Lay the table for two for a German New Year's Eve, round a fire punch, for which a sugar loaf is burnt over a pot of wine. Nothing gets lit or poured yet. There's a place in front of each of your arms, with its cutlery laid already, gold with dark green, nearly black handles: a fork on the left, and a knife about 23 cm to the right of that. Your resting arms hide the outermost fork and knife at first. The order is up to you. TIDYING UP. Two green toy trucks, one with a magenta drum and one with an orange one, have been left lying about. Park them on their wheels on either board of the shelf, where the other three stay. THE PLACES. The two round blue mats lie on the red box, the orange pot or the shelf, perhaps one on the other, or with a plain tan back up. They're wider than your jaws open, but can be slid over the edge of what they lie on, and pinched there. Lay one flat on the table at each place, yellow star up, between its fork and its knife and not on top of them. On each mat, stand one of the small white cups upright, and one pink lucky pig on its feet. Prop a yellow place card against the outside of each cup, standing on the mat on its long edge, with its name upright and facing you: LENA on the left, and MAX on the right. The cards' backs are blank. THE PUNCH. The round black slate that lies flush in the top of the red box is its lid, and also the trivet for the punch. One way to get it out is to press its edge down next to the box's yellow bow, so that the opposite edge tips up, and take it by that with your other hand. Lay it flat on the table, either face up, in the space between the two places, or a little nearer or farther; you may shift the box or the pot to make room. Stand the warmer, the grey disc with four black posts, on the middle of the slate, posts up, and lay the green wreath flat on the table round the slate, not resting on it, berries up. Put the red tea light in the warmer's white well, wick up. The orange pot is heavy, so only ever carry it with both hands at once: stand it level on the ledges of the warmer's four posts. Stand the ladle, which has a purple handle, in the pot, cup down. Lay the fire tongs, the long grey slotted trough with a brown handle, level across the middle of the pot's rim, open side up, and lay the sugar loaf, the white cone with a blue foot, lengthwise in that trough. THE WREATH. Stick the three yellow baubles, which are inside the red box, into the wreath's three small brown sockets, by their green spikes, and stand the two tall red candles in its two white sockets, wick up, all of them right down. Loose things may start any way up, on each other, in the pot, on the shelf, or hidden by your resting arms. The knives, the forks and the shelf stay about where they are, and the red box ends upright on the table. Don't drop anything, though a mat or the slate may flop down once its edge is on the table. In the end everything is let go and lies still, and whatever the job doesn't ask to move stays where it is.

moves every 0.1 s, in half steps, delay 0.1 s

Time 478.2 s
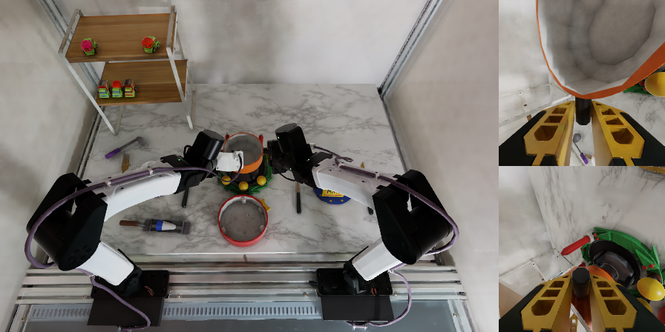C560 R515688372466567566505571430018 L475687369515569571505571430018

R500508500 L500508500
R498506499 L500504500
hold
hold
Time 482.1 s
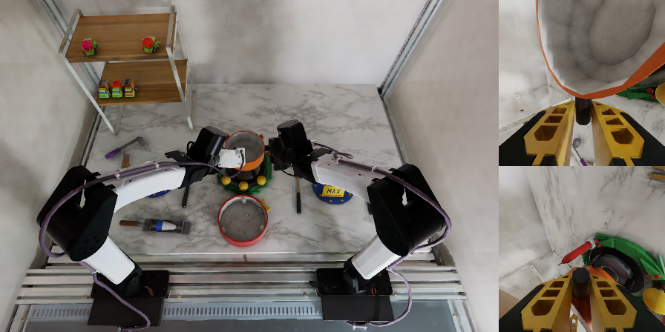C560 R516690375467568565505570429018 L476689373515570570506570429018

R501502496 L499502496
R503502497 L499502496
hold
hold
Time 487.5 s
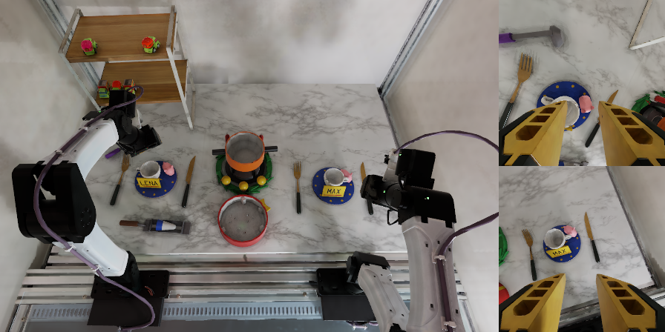C560 R585671330512585552597502474037 L417690376507593535582475551037

R503480505502492494500 L433526516466394436500
R504480507503496497500 L433526516468398439500
R506480508 L435524517467402441500
R504482507 L448520514471414448500
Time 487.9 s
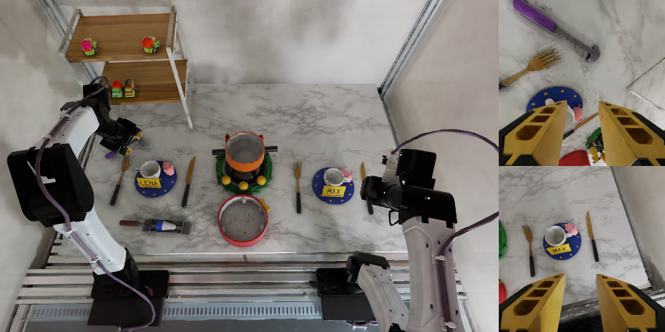C560 R584670329512584552597501477037 L405692380512594530543467584037

R503490505 L460520509474426453500
R501496502 L472518504477440458500
L476518504477450462500
L479520502481458465500
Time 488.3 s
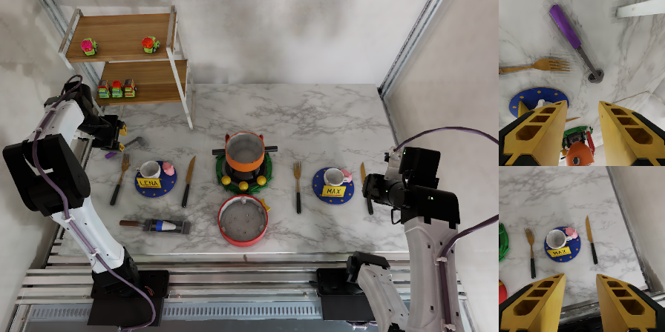C560 R585668330512583554597500477037 L396693383518594528500472596037

L483520501482464470500
L486520498483468472500
L487518501485470473500
L487518501485472473500
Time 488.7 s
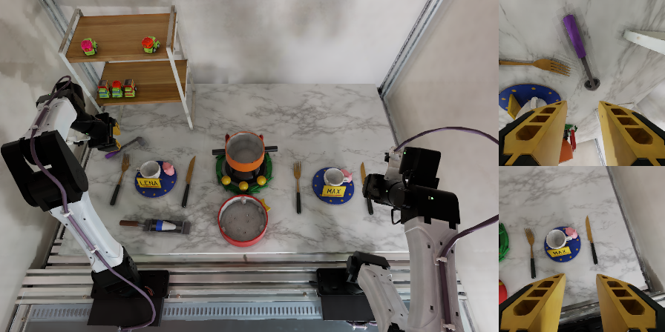C560 R585668330512583554597500477037 L393694383521594527483476596037

L485518500486474475500
L485520500486474475500
L488520499484474475500
L485520500485474473500
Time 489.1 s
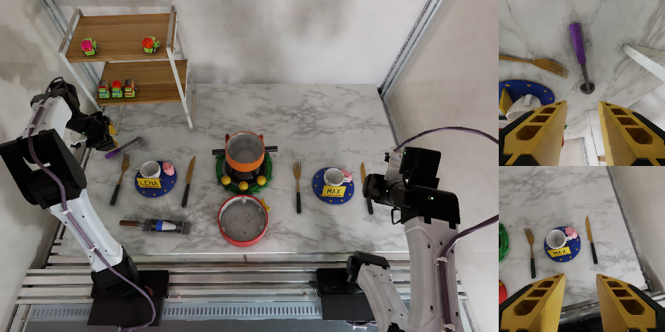C560 R585668330512583554597500477037 L390694384524593527467481593037

L485522500485474473500
L486524498485474473500
L488526497485474473500
L486530498485472473500
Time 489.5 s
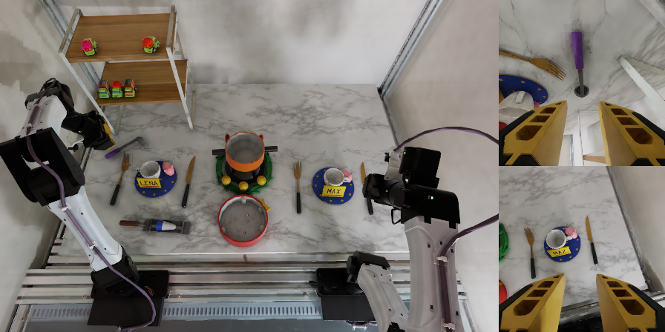C560 R585668330512583554597500477037 L387694385526593528456486589037

L484534499485472473500
L486544498486476475500
L490552497488480478500
L499544496491488481500
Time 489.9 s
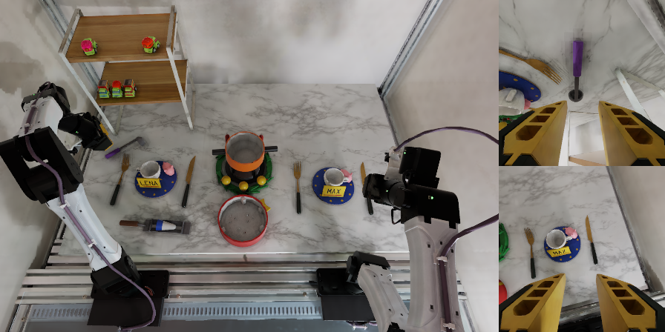C560 R585668330512583554597500477037 L383698386528592527443493582037

L502536499492494483500
L502530499496496484500
L502530499496498486500
L502528499496498486500
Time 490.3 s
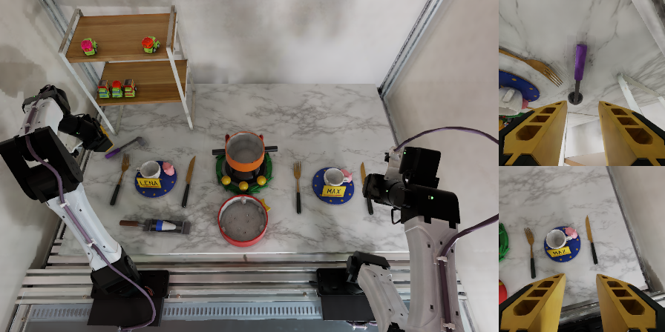C560 R585668330512583554597500477037 L383699386529592526442495581037

L502528499496498486500
L501524498497498489500
L500510500500498494500
L501496502
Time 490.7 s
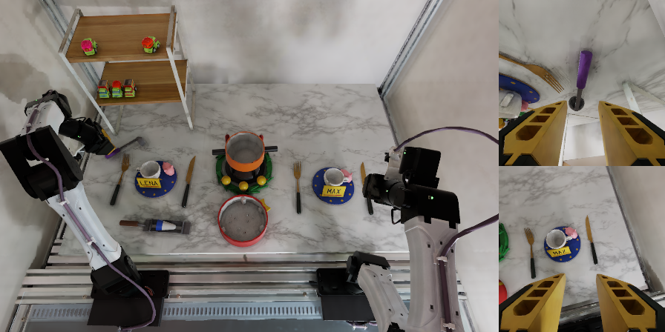C560 R585668330512583554597500477037 L383703385533591525440500580037

L501492504
L501494504
L499494502
L499496502
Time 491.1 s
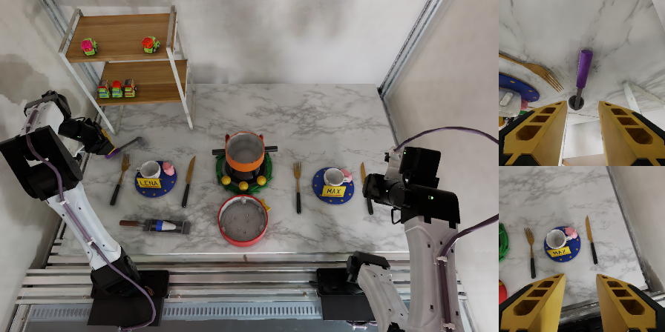C560 R585668330512583554597500477037 L384703385534591525440500580037

L499496502
L499496502
L499496502
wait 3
L499516502
L499536504500502500500
L499548504
L502562501
L506570493
L507572490494502498500
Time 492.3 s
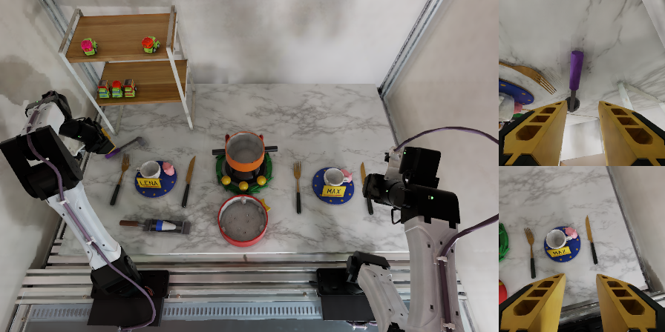C560 R585668330512583554597500477037 L383705387533590528440497580037

L507564490494502498500
L507556491
L505546489
L506542487494502498500
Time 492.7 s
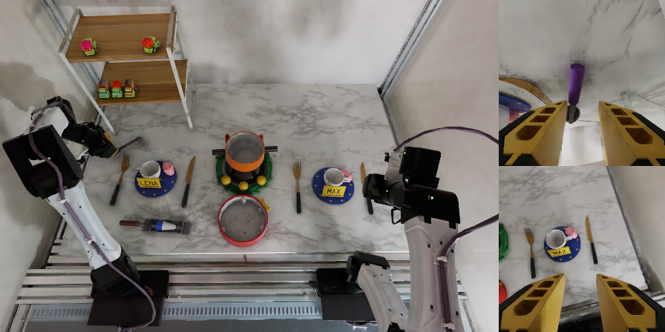C560 R585668330512583554597500477037 L383710387533590528440497580037

L506538485494502498500
L508536486492502498500
L508536486492502498500
L508536486492502498500
L506536485492502498500
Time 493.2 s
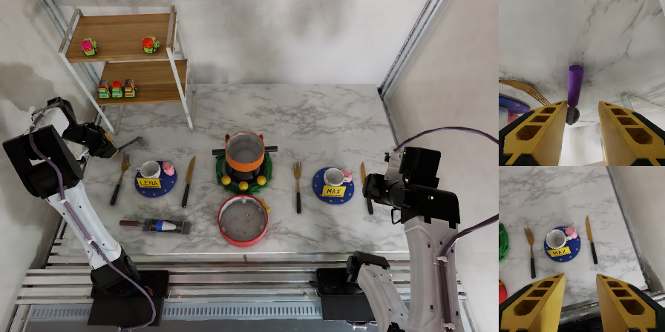C560 R585668330512583554597500477037 L383710387533590528440497580037

L506534487492502498500
L503530488494502498500
L500512494
L498494499
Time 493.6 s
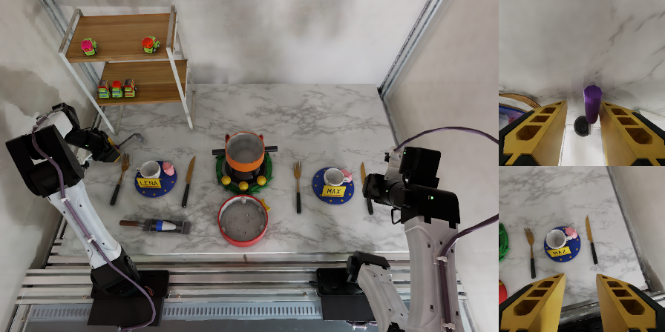C560 R585668330512583554597500477037 L384715386535590525440501580037

L498494499
L498494499
L498494499
L498494499
